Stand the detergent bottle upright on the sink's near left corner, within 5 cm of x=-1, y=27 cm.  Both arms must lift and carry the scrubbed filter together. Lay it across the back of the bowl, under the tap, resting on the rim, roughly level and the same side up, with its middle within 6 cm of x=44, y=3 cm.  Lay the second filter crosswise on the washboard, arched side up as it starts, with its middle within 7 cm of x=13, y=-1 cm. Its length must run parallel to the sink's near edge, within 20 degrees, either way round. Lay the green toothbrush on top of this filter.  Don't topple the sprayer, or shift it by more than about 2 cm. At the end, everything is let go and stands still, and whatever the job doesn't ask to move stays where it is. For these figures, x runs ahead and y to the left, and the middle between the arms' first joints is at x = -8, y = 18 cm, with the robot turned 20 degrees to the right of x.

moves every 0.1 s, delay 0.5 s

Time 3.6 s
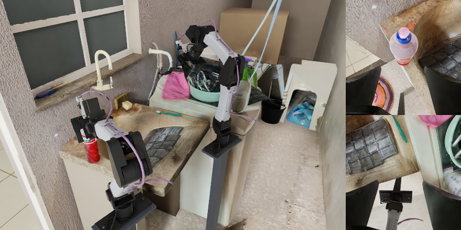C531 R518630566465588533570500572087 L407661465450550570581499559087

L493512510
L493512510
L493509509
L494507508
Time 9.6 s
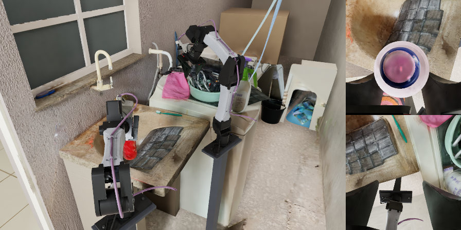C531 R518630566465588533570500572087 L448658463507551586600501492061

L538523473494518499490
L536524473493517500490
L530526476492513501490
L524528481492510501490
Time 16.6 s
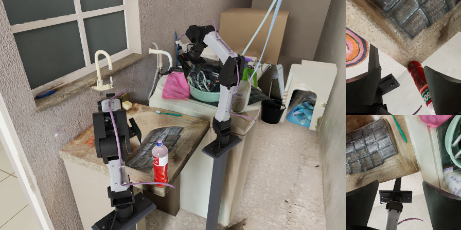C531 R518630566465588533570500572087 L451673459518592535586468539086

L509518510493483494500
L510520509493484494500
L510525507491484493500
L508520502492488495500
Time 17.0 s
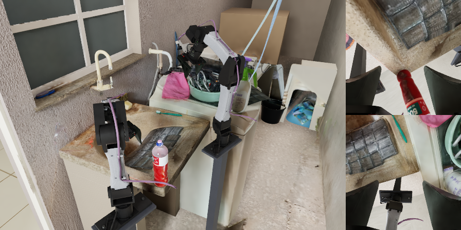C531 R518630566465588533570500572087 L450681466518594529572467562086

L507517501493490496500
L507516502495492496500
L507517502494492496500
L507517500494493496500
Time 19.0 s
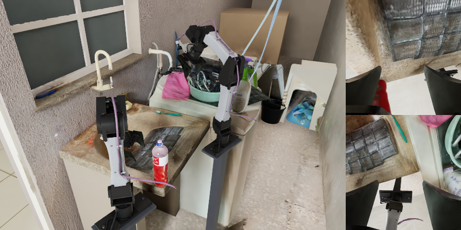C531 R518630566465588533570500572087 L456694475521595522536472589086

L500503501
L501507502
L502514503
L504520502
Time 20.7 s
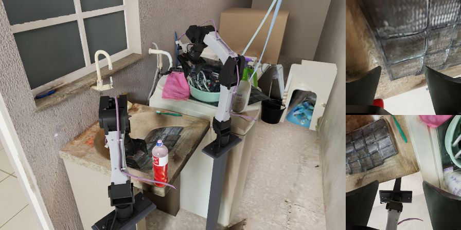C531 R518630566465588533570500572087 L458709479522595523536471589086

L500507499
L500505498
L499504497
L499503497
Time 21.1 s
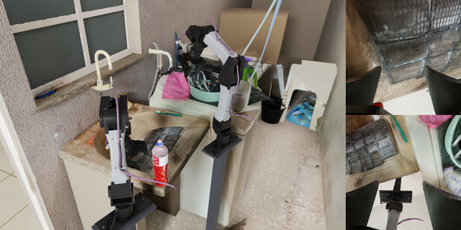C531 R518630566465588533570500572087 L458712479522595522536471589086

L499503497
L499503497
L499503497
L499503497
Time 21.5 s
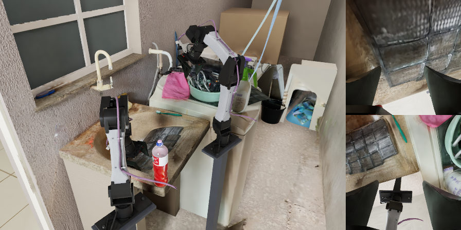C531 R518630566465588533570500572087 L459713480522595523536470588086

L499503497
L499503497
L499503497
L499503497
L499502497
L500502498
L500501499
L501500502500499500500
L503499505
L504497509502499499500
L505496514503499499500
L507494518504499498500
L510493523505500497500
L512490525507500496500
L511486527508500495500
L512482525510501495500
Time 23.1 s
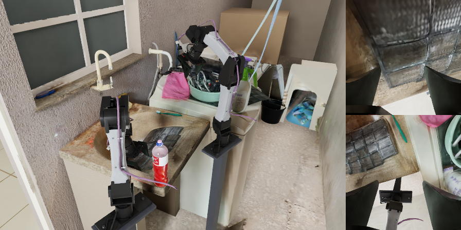C531 R518630566465588533570500572087 L459714480521595523536471589086

L512478524512501494500
L510473521514501493500
L508469518516501493500
L508464517519501492495
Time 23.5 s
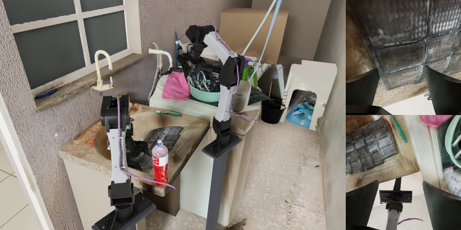C531 R518630566465588533570500572087 L460714482520595523534471590086

L507460517521501491495
L506458517521501491500
L505456517520501492500
L502460517518501494500
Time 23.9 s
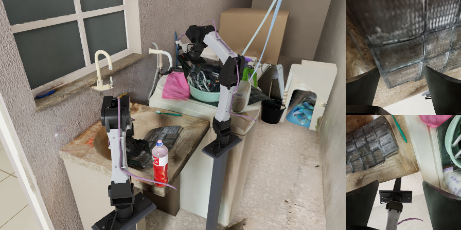C531 R518630566465588533570500572087 L461714485522593528532466588086

L500464516516500496500
L499469516513501497500
L498472516511501498500
L498473516510501498500
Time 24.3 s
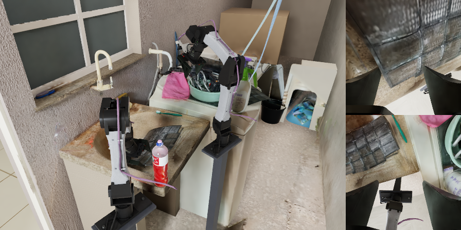C531 R518630566465588533570500572087 L463710484526588539530454584083

L498473516510501498500
L498474516510501499500
L498477515509501499500
L497482514508500500500
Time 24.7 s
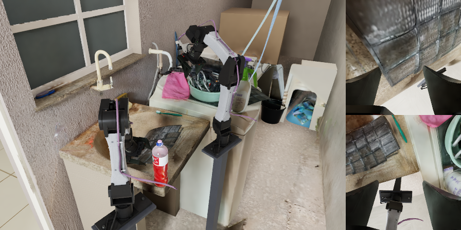C531 R518630566465588533570500572087 L464707484529585544528448581082

L498484514507501500500
L498485513507501501500
L498485513507501501500
L499486513507501501500
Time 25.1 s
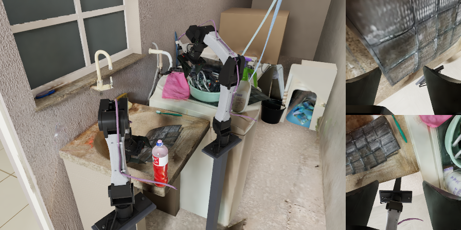C531 R518630566465588533570500572087 L464705485531583546527446580082

L499486513506501501500
L499487513506501501500
L499487513506501501500
R497505500499499501500 L498486512508501501494
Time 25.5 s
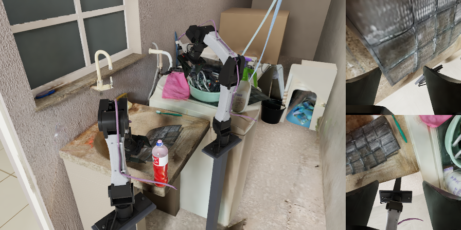C531 R518630566465588533570500572087 L463704485531583547527445579082

R493509500498498503500 L498485511510501500494
R485522501494494506495 L498484509514500499491
R479530499492491509495 L498482508517500498494
R484522496493492508500 L498483509513501499500
R483522494492492509500 L499483508513501498492
R479524497492491511500 L499485506515501498494
R477529496491490512500 L499484505516501498495
R476532496490490512494 L499483505516501497492
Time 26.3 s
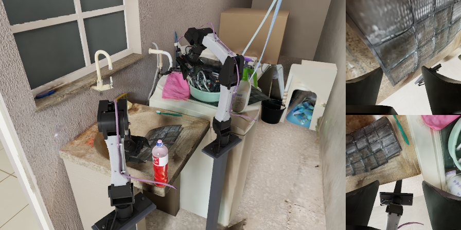C531 R515635568462588530568504574084 L463704484531580552526441576075

R474534496488489512494 L499485504516501497494
R475535496488489512500 L500487503515501497495
R474536496487489512500 L501489504514501497491
R474535495487489513500 L501491503512501497494
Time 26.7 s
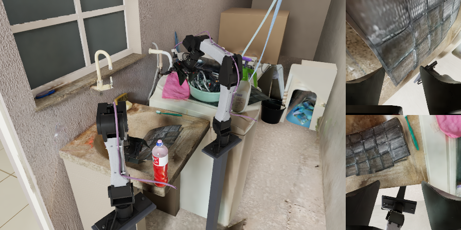C531 R510643568455587521562513577083 L462703484532574559525433570069

R475533495488489512500 L502501495507501496500
R476534494488489512495 L503510491503501495487
R475533495488489513495 L504516491500501495494
R476532495488489513500 L504518491499501495487
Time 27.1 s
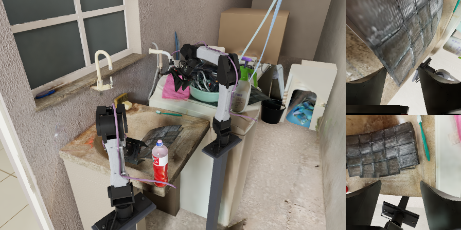C531 R501656568443582507551528581077 L461699484533560573523420555061

R475533494487489513500 L504517492498501496489
R475533494487488514500 L503517492497500497491
R476532493488489513500 L503516493496500497500
R475532493488488514500 L502515493496501498500
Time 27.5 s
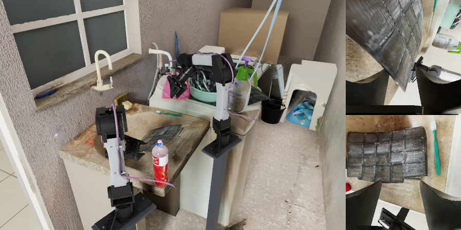C531 R493667568435576493539541582074 L461695486534547582522412541049

R474531493488488514500 L501514493496501498500
R480519494491491512500 L501512493496500499500
R482508497495493511500 L501512494496500499500
R482498501498494511500 L501511494496500499500
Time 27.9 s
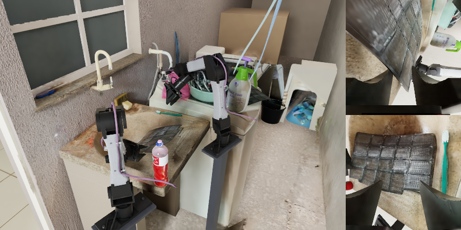C531 R486678569429568480528552581073 L461697486535544583521410539036

R485497501499495509500 L501511494496500499494
R489498500499496507500 L501511494496500499494
R492495500500498506500 L501509495497500499487
R492494501500498505500 L500505497498500500487
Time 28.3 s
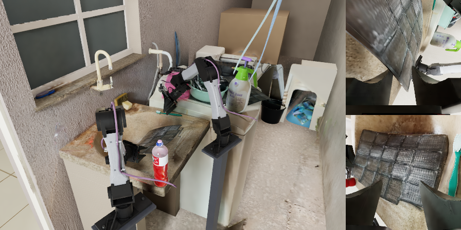C531 R480692567427558464516566574073 L461699485536543583519410539036

R493495500500498504500 L500502499499500500487
R494495500500499504500 L500501500500501500488
R495496499499499503500 L501501500500501500489
R497498500 L501501500500501500492
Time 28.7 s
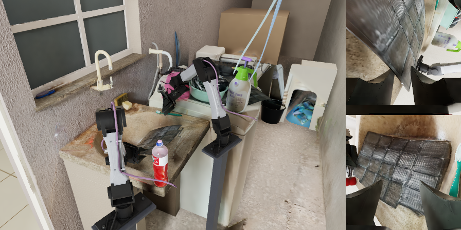C531 R478693567425554461511567573073 L461700485536545582519411540031

R498499500 L501500500500501500493
L501500500500501500495
L501500500500501501495
L500500498501501502504
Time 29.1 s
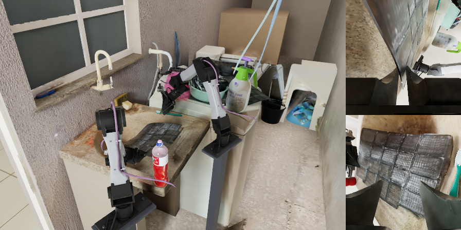C531 R477692567424552461508567574073 L461701484536545582518411542014

L499500496501501503500
L495499491503501506500
L492499487505502508500
L489499481506502512500
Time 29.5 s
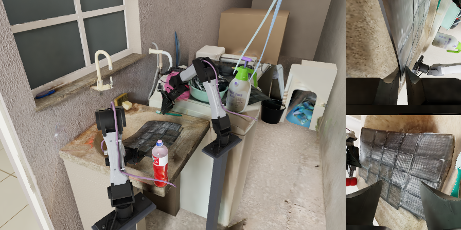C531 R476691567423550460506568573073 L461701484536546582518411542011

L488499478508502514500
L487498477509503516500
L486499477509503516500
L491499484507503513500
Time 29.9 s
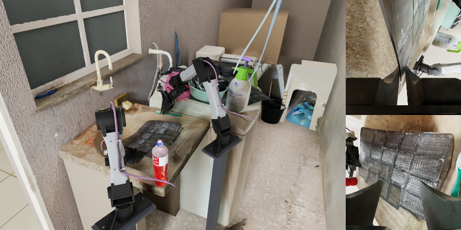C531 R476691567423550460506568573073 L460701483535545582519411541011

L492500485506503513500
L492500485506502513500
L492500484506502512500
L495501488504502510500
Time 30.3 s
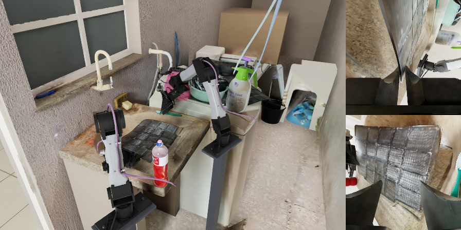C531 R476691567423550460506568573073 L457700477532543584528411535010

L496501490504502509500
L496500490504502509500
L495501488503501508500
L495501489503501509500
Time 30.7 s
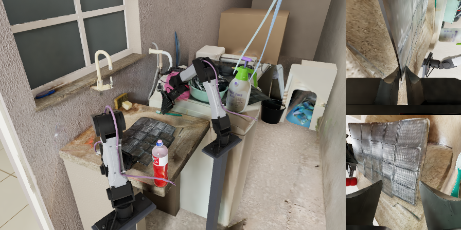C531 R476691567423550460506568573073 L454700473530541586536412530010

L496502489503501508500
L496503490503501508500
L497503491502501507500
L498503494501501506500
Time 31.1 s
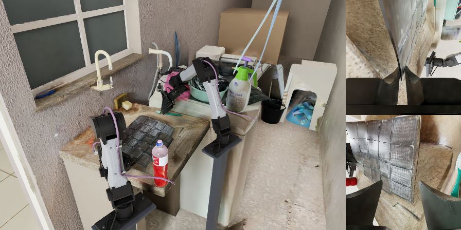C531 R476691567423550460506568573073 L452699471528539588542413525010

L499503495501500505500
L499503495500500504500
L500503495500500504500
L500503496500500504500
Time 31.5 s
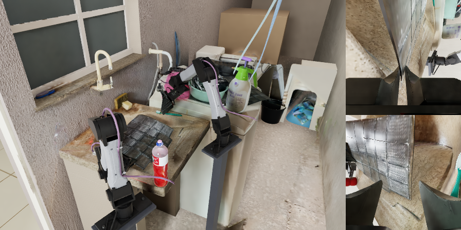C531 R476691567423550460506568573073 L451699469527538589546414523010

L500504496
L500504497
L500504497
L499503498
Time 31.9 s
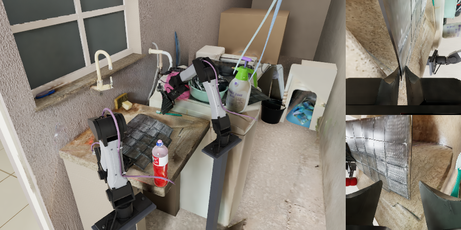C531 R476691567423550460506568573073 L451699468527537589548415521009

L499503499
L499502499
L500502499
hold
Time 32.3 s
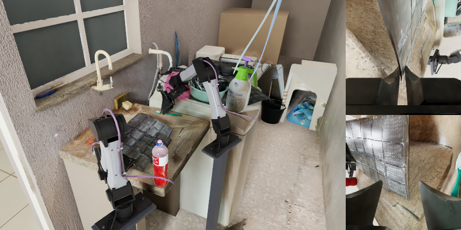C531 R476691567423550460506568573073 L451699468526537589550416520010

hold
hold
R501503499500501500500
R503506497500502499500
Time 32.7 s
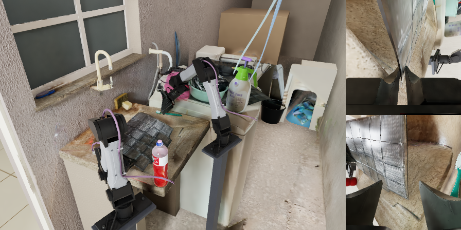C531 R476691567423550460506568573073 L451699467526537589551416520010

R504512493500504499500
R507517487498506497500
R505516483497507496500
R501510483497506497500
R493504484498505498500
R489501485499503499500
R486499484499503499495
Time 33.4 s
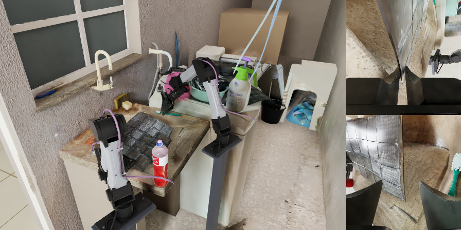C531 R476695568422551463507566575073 L451699467526537589551416520010

R487499485498502499495
R493498488498502499500
R495498490499502499495
R495500490499502499495
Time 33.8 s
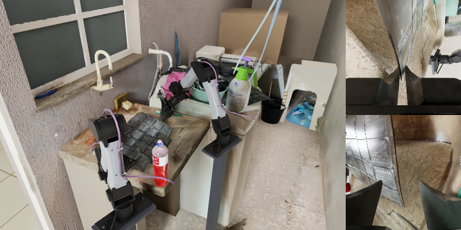C531 R475701564422552465512567573073 L451699467526537589551416520010

R495500489
R497499490
R498500491499502499495
R498501492499501500495
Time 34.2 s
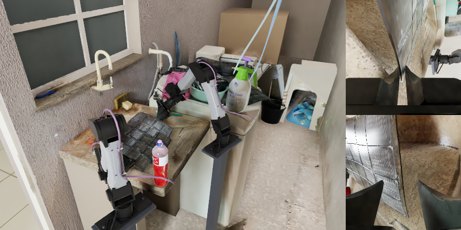C531 R469702561422552466513567573067 L451699467526537589551416520010

R497502490499501499492
R499501492499501499492
R501502492499501499492
R502503493499501499492
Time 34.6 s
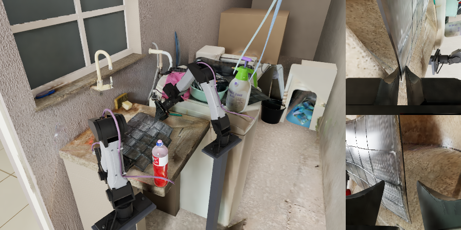C531 R467703559422552466513567573063 L451699467526537589551416520010

R503503494499501499495
R504503494
R504503495499501499492
R504503495500501499495
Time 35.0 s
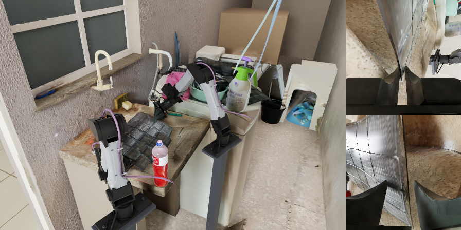C531 R465703558421552466513567573052 L451699467526537589551416520010

R505503496500501499492
R505503496500501499495
R505503496500501498495
R505502496499501498495
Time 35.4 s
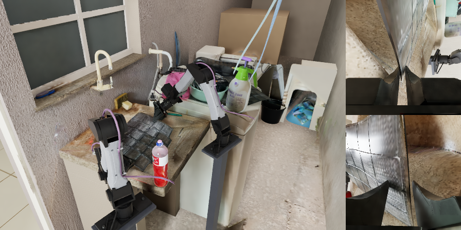C531 R464703557421552466513567573046 L451699467526538589550416521010

R505502496499500498506
R504503496
R503502497
R503502497
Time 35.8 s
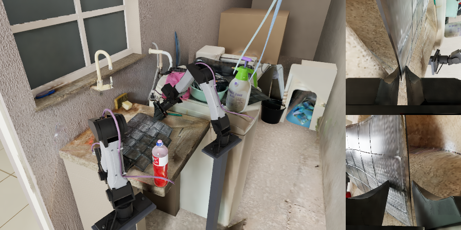C531 R464703557421551467513567573044 L451699467526538589550416521010

R503502497
R503502497
R503502497
R502499498499501498500 L498497501500500499506
R501495499 L497494501
R496487502498503499500 L492485504500501496500
R491478505497504501500 L487477507500501495500
R480469512496505503500 L476469514502501493500
R468459521497506507506 L467461527506501494500
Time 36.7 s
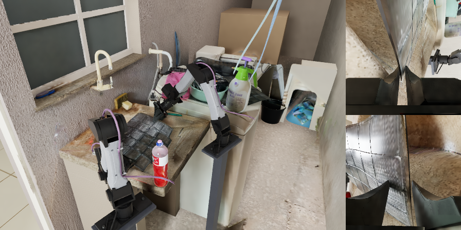C531 R464703557420551467513567573044 L451699467526538589550416521010

R469459520499504509500 L471463527509500497506
R466465522499503510500 L467467529508500497500
R463471522497504509506 L463471530505500494500
R461473523497503510500 L462472531506500495500
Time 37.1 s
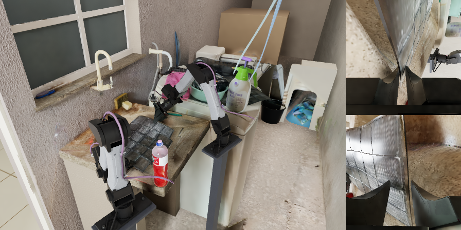C531 R465704556422554468519569570041 L450700465529544585544415529011

R460478523496503508500 L461475531506500496500
R459483522495503507506 L459478531505500495500
R461485520496502507500 L461479529505500496500
R460486520496501507500 L460482530505500497500
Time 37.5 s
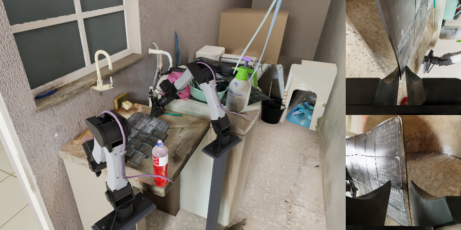C531 R460698561419552472522570568037 L444695468531542585540413529011

R457489521496500506506 L458484531505500497500
R462490518497500506500 L462485528505500497500
R462493517498499505500 L463488528505501497500
R462494517498499505506 L463489528505501498500
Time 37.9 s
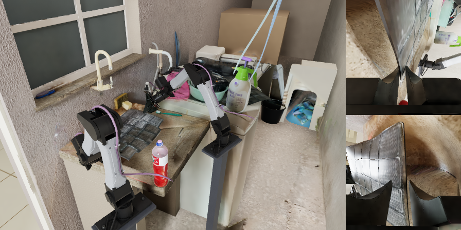C531 R448694570415547477522572565032 L432693476534541585533410530011

R466493514499498505500 L467489525506501499500
R471495510499498504500 L472491522506500499500
R473495508499498504506 L474491520505500498500
R474495508500498505500 L476490519505500498500
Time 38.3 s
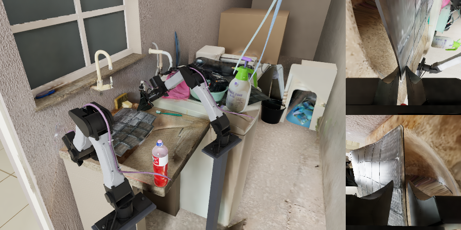C531 R437694577413544479523575563028 L421694482536540584530409530011

R478497505499497505500 L479491517505501499500
R481496502499497505506 L482491515505501499500
R483496501500497505500 L484491514505501499500
R486493499500497505500 L487489513505500499500
